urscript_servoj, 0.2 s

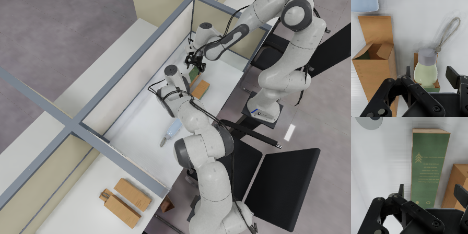R joints -64 24 62 -136 -15 148 -79, 506 -351 99, 1 22 -98, -100 6 0, 87. L joints -41 44 -4 -86 -11 136 57, 512 -163 84, -3 -22 -98, 100 -7 -1, 66. Camera 223 363 1166, 19 -31 -93, -86 -52 0
servoj([-1.1241, 0.4206, 1.0825, -2.3778, -0.2673, 2.5761, -1.3808]) # right
rq_move(1) # right
servoj([-0.7201, 0.7634, -0.0722, -1.4989, -0.1998, 2.3807, 0.9867]) # left
rq_move(64) # left

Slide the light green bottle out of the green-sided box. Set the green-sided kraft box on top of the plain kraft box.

rq_move(0) # right
servoj([-0.7287, 0.7846, -0.0647, -1.4770, -0.1875, 2.3813, 0.9742]) # left
